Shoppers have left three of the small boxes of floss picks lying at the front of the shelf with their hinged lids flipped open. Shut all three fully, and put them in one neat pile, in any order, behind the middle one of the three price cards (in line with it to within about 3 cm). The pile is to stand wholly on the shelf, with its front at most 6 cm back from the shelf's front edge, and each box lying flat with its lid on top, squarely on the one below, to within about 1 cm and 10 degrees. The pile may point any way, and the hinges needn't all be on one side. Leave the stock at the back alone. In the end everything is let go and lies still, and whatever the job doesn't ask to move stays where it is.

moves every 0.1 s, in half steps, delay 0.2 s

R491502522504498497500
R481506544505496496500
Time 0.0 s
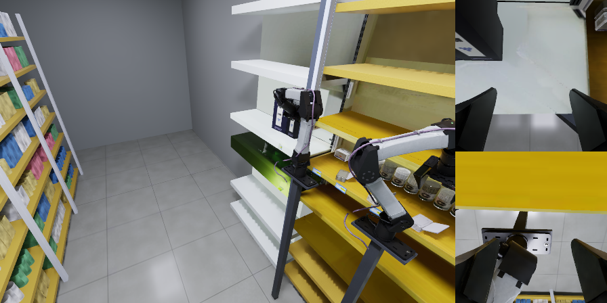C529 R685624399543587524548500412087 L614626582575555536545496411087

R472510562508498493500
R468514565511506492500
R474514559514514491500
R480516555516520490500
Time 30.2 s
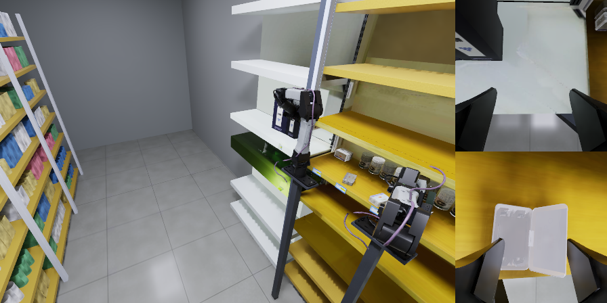C529 R701665420583551524545465418068 L614626582575555536545496411087

R492526498495518497484
R484536501496510503473
R479544498495506506482
R479546489493504510487
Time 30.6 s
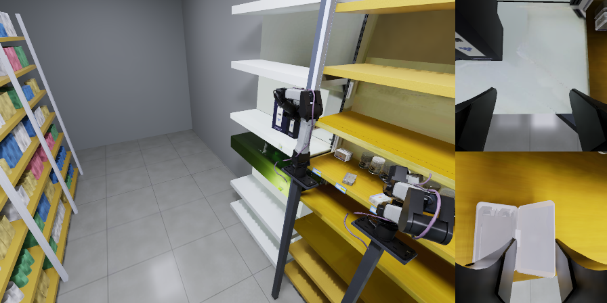C529 R701666423586547519539463416039 L614626582575555536545496411087

R479554475486504513495
R479554471485502515500
R478554468484502517500
R473548465488498519500
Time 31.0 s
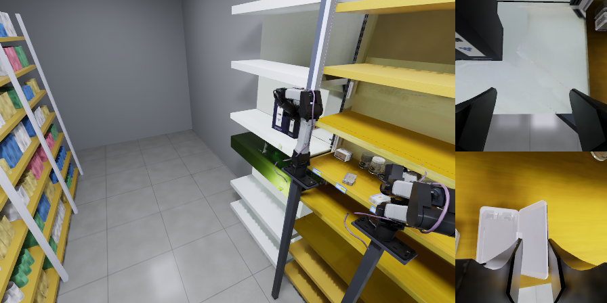C529 R701664425588544520537465414029 L614626582575555536545496411087

R469542464494496520514
R468540463502494526524
R474540459507498529519
R485544460507500531528
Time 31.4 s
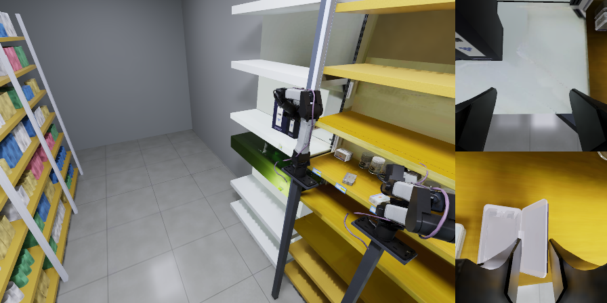C529 R699663426585545527542472413046 L614626582575555536545496411087

R486548470507494531523
R502542488510490523527
R512536504518486516514
R507538513511484513508
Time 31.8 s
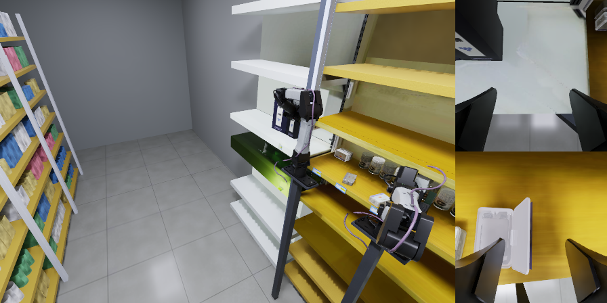C529 R702663421583547529539488409079 L614626582575555536545496411087

R504540518511484517500
R506542519510484523500
R504546502507492522500
R497546492501498519500
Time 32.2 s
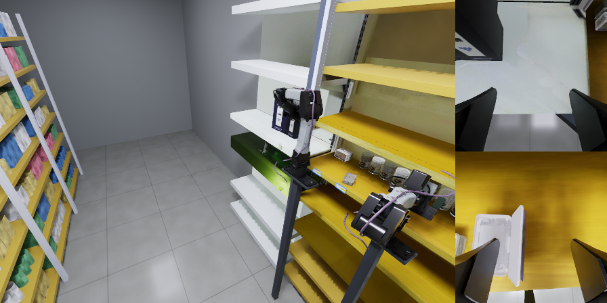C529 R705665422579549537543497410086 L614626582575555536545496411087

R500500500500500500500
R500500500500500500500
R494490508
R495494506
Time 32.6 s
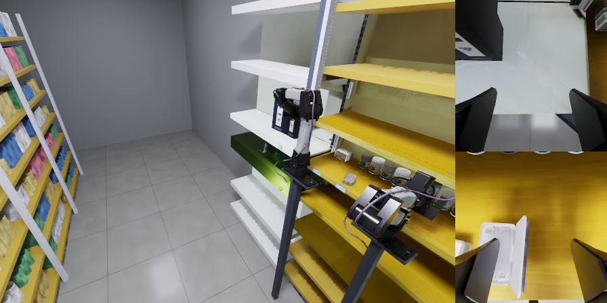C529 R706663424580544540545500411086 L614626582575555536545496411087

R496502500495502504500
R498508490495506504500
R499508488495508504500
R499508488495508504500
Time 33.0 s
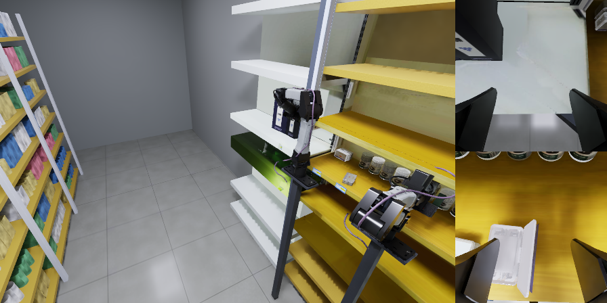C529 R706661426579543544549500413086 L614626582575555536545496411087

R495510488497510505500
R489514492497512505500
R483516493499514506500
R482516491500516504500
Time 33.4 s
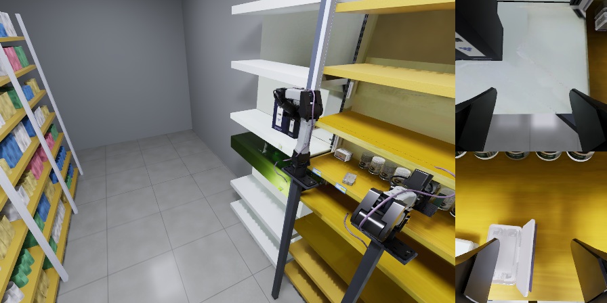C529 R705661426580544542547499412086 L614626582575555536545496411087

R485518485500520504500
R487520482499520506500
R487522486499518506500
R487520486499516506500
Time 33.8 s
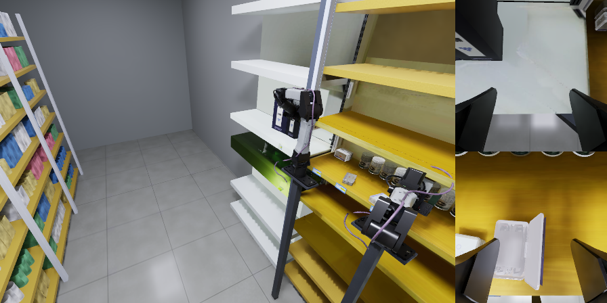C529 R702662428580544541545499411086 L614626582575555536545496411087

R485520490497512505500
R485520490497512505500
R486520493497510505500
R486518493497510505500
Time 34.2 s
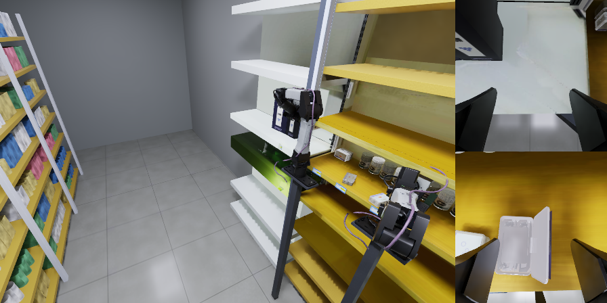C529 R700663429581544539544500410086 L614626582575555536545496411087

R489520490497512505500
R489522492495510506500
R489522492494510508500
R489520494495510506500
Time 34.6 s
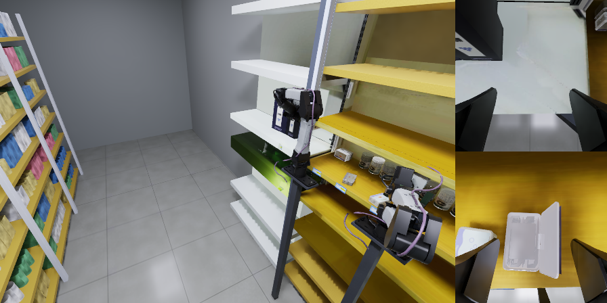C529 R698663430580545539543501410086 L614626582575555536545496411087

R491516495495510504500
R491512495495510504500
R497514494498510504500
R500518491498510504500
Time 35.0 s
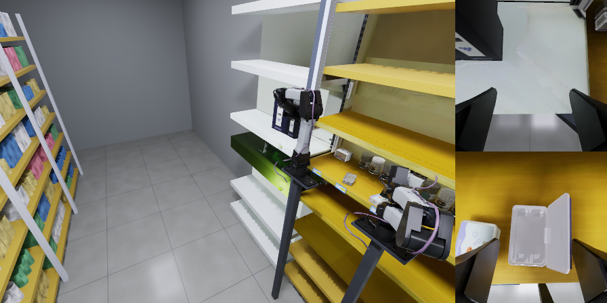C529 R695665432579548538544500410086 L614626582575555536545496411087

R503524490498510504500
R503520490498508504500
R503524490496508503500
R502526492495508502500
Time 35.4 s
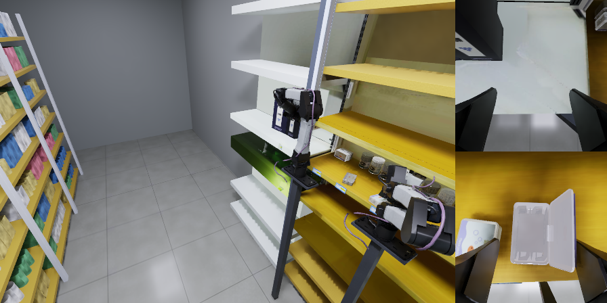C529 R695666432579550537542500409086 L614626582575555536545496411087

R500532491490506502500
R501530489491506500500
R502522488496506500500
R502518488498506499500
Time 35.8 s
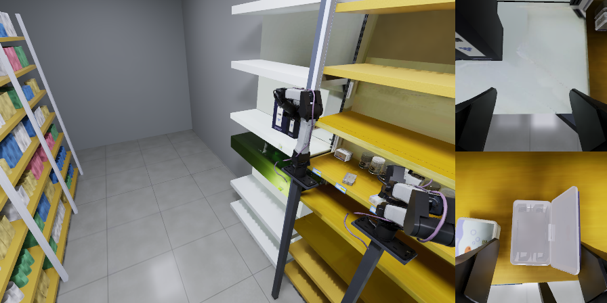C529 R695668432578552535542497409086 L614626582575555536545496411087

R501520485498506499500
R501520485497506501500
R499522484496506500500
R499520486497506501500
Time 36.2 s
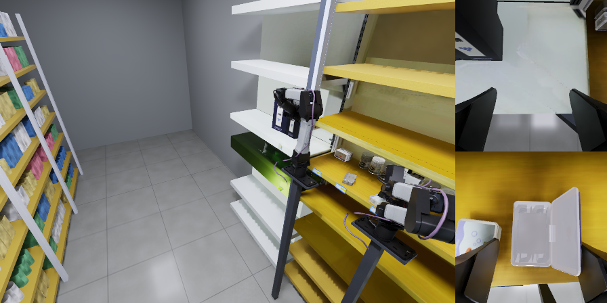C529 R695668433579551535542498409086 L614626582575555536545496411087

R499514488
R499508493
R499504497
hold
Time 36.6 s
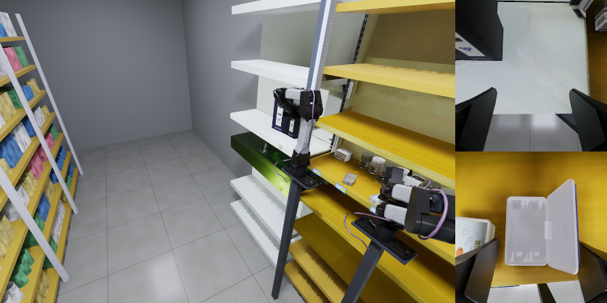C529 R695670431580551533540497408086 L614626582575555536545496411087

hold
hold
hold
hold
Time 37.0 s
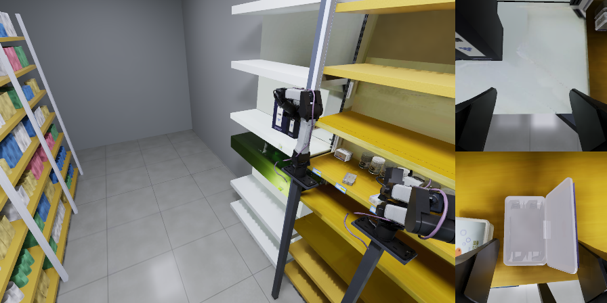C529 R695671431580551532539497408086 L614626582575555536545496411087

R504496497489498494500
R509492496481498490500
R511486497472498485500
R513476500469500481500
R512464511471500478494
R514458516475502475494
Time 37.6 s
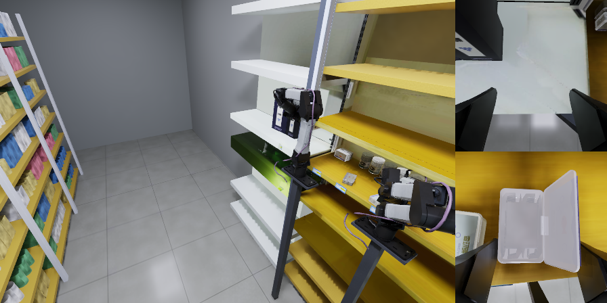C529 R695673429580553526540483410086 L614626582575555536545496411087

R510462519476504476488
R509464521480506478491
R505472525489506483480
R502478526498506487485
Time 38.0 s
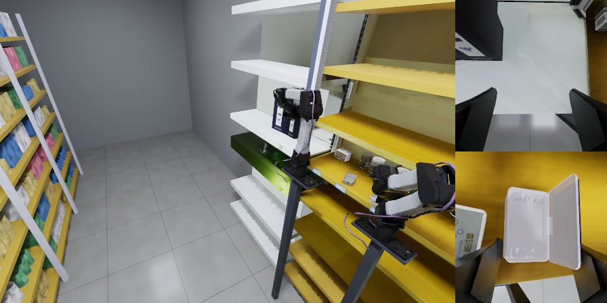C529 R695672431584550519540464416074 L614626582575555536545496411087

R502482517502506492491
R501484519505504494483
R500488522506502497483
R498490526505502498484
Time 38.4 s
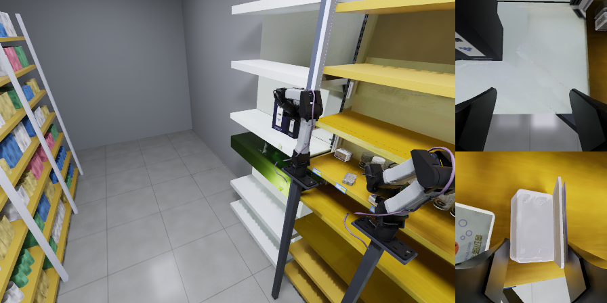C529 R694672433587547516538459417060 L614626582575555536545496411087

R497494528504502500468
R495500527504500502468
R493504526503500504468
R491504522503500506490
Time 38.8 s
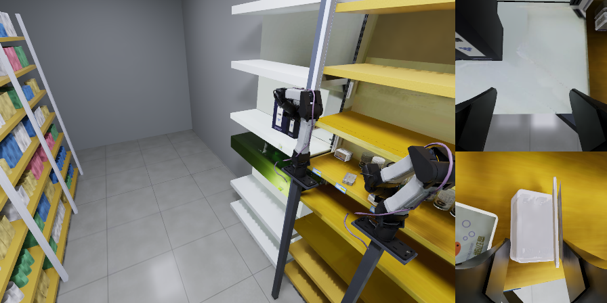C529 R694671435588545515536457417059 L614626582575555536545496411087

R491506518504500509472
R488512510502498513493
R487516507500496513500
R487516507500496513500
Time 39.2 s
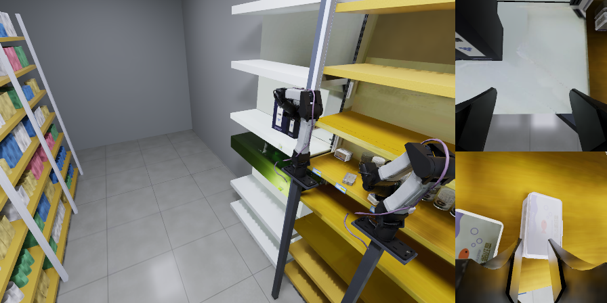C529 R695670437590542515534458416030 L614626582575555536545496411087

R487516507500496513500
R487516507500496513500
R487516507500496513500
R487516507500496513500
R487514507500496513500
R490514506501496512500
R491502500506502514500
R494492495512508515500
R490480488520512517509
R490472484524514519510
R481470488522520518521
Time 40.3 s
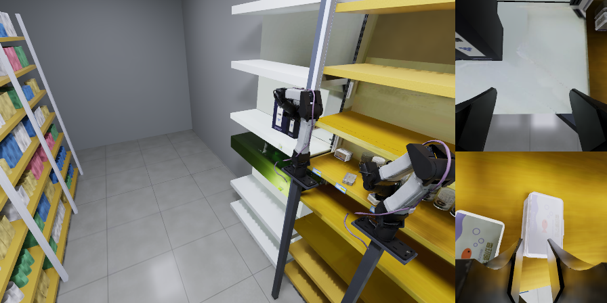C529 R694669437588545516534465413031 L614626582575555536545496411087

R473472495518526518515
R468484510510526516521
R466492518506524514512
R472496515501522512515
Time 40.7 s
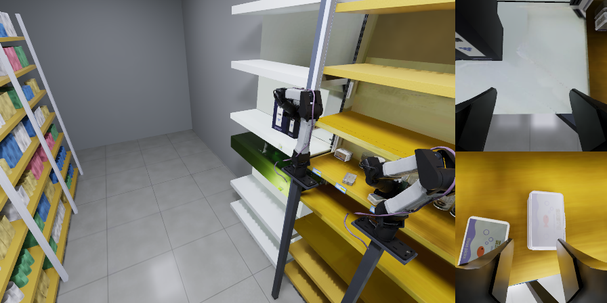C529 R690665440585550515528482406056 L614626582575555536545496411087

R477494513499520511509
R486490504496514507506
R491494500494510503500
R495496497490508502500
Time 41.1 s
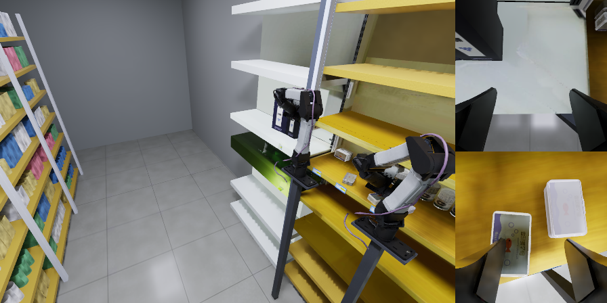C529 R686666445583554510520487403072 L614626582575555536545496411087

R498498499491504500500
R498500499491500500500
R500500496491498500500
R500502496491498500500
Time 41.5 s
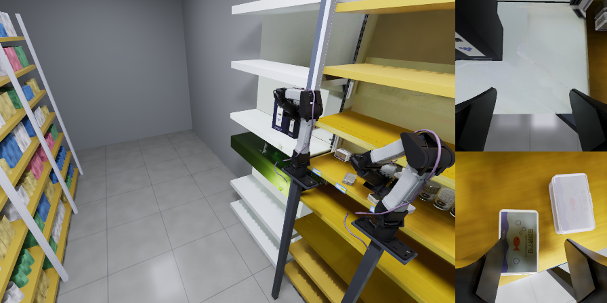C529 R686667447583555507517487402072 L614626582575555536545496411087

R502506496491498500500
R500512496491498500500
R499516493488498501500
R499520486487498502500
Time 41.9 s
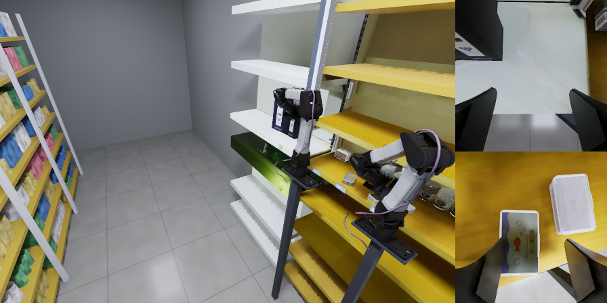C529 R686667447584554508517487402072 L614626582575555536545496411087

R498518483485498503500
R495518479484498505500
R496518478484498505500
R495518475484498505500
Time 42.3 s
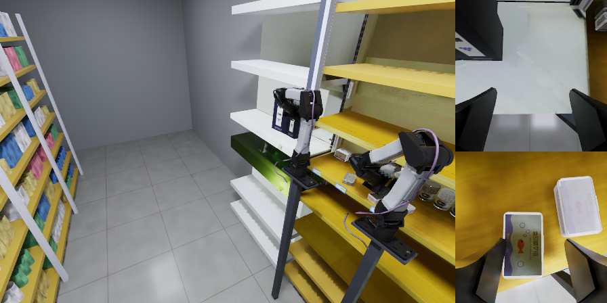C529 R686667449584553509517489402072 L614626582575555536545496411087

R495518475482498504500
R495518475482498504500
R495518475484498505500
R495518475483498507500
R495518475483498507500
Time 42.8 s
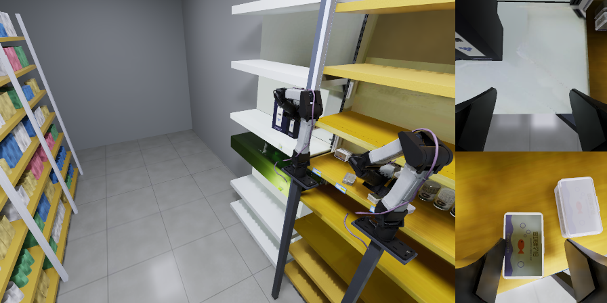C529 R686667449585552509517489402072 L614626582575555536545496411087

R498506478487496502500
R499496484490494497500
R498488490497494494500
R498482499503494490500
R495484513511496488500
R498486526519498485500
R505492525525500482500
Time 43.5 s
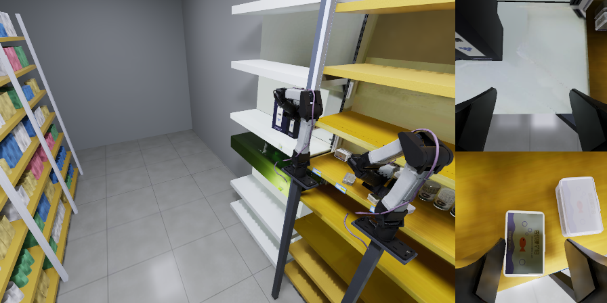C529 R685667449585551512520489403072 L614626582575555536545496411087

R510500519527502478500
R511506508521504477500
R511506508517502477500
R511498508513502480500
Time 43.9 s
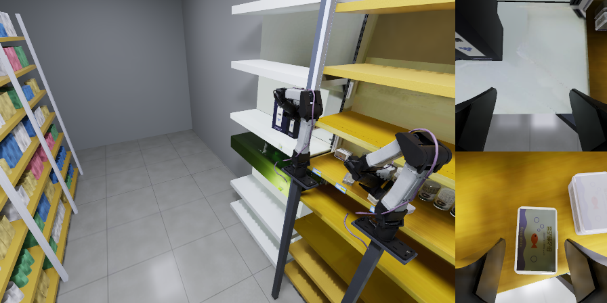C529 R684670452587546518521498402072 L614626582575555536545496411087

R513496505509502482500
R512494502507502486500
R512498499503502486500
R511494497502502488500
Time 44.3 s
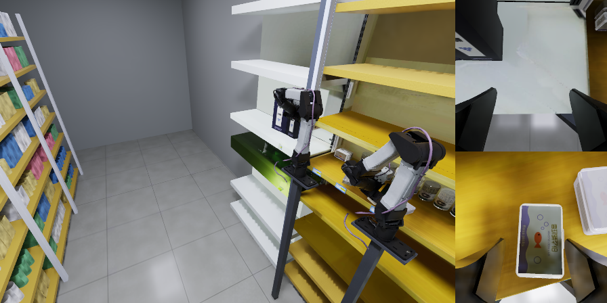C529 R684673453589542520521502402072 L614626582575555536545496411087

R510494494499502488500
R510494489497504489500
R512496486495504488500
R511494488495502488500
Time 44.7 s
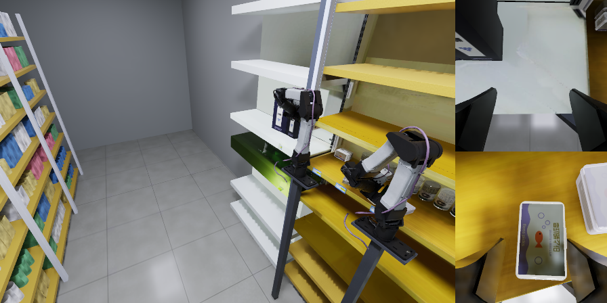C529 R684674453589542520521502402072 L614626582575555536545496411087

R510488489497502489500
R509488491498502490500
R509488491497502489500
R509490491496502491500
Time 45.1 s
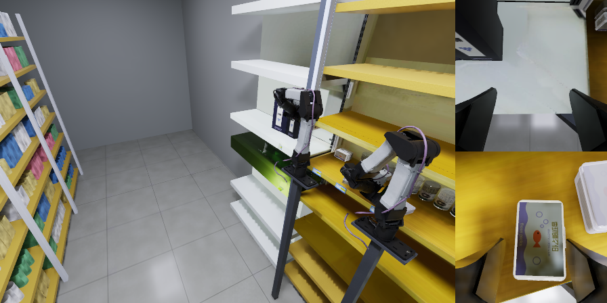C529 R684675453589541519520502402072 L614626582575555536545496411087

R510490489496500491500
R509490491496500491500
R507490490497500494500
R505490496
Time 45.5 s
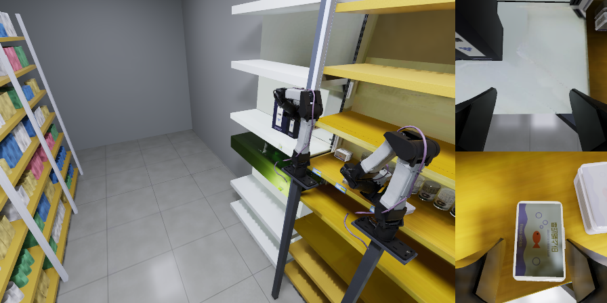C529 R684675452590539518520501402072 L614626582575555536545496411087

R502494496
R502494496
R501496498
hold
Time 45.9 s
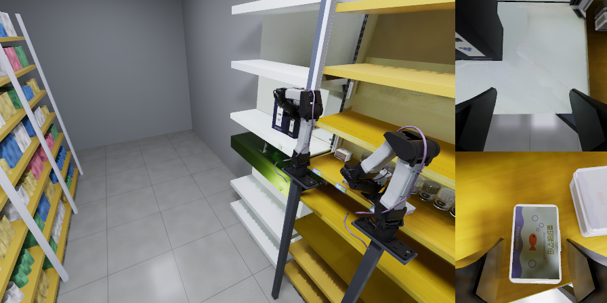C529 R685674451591538518519500402072 L614626582575555536545496411087

hold
hold
hold
hold
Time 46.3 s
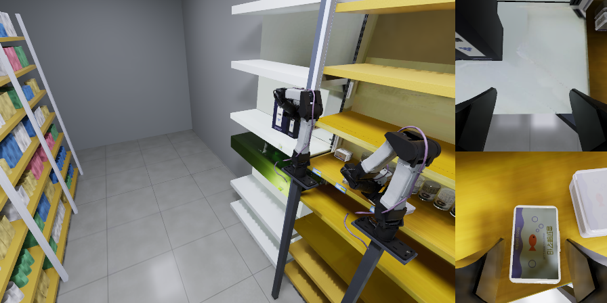C529 R685674452591538518520500402072 L614626582575555536545496411087

R500500500500500500466
R500502500500500500466
R500500500500500500479
R499502502500500500487
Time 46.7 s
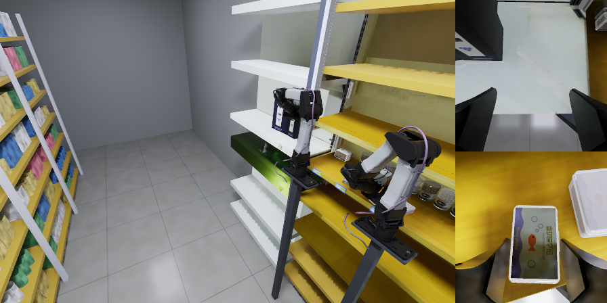C529 R685674451591538518520499402052 L614626582575555536545496411087

R499502502500500500487
R500500500500500500487
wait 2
R496490500500496500490
R491478500500492500490
R499468502497488501490
R506464505497484501490
R516468504497484501490
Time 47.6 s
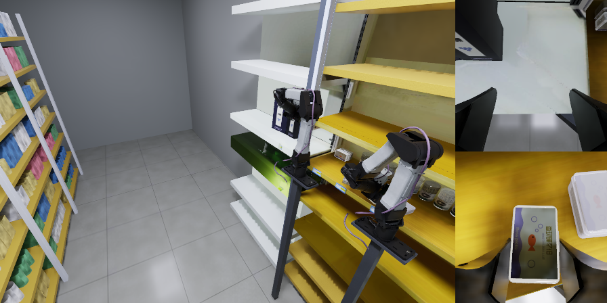C529 R685671451590537521522500403052 L614626582575555536545496411087

R520472508499484502490
R521472511503486504490
R519470512505488503490
R510478515507490504490
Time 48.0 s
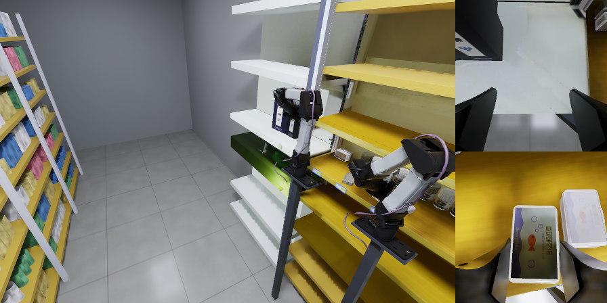C529 R688667449590537524527496404052 L614626582575555536545496411087

R503488520507492504490
R498496521507494504490
R498498521507496504490
R499498520509498505490
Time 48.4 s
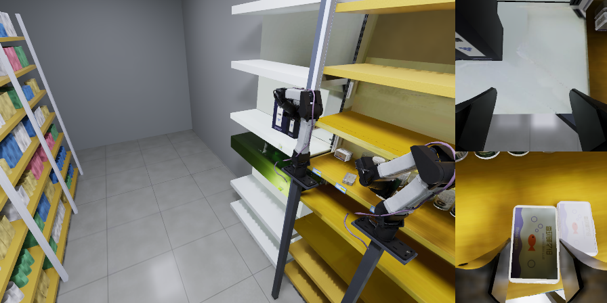C529 R690664448589537527531495405052 L614626582575555536545496411087

R499498520509498505490
R498498517509498505490
R497498514507498504490
R498498508
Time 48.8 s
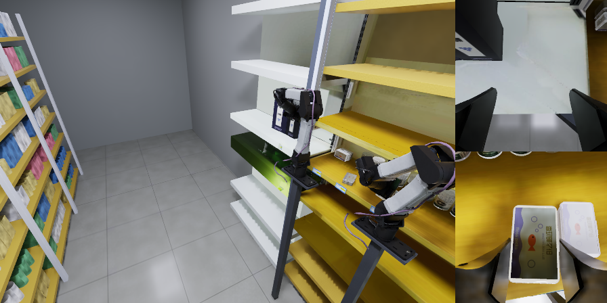C529 R690664449588538528532497405052 L614626582575555536545496411087

R500498504
hold
hold
hold
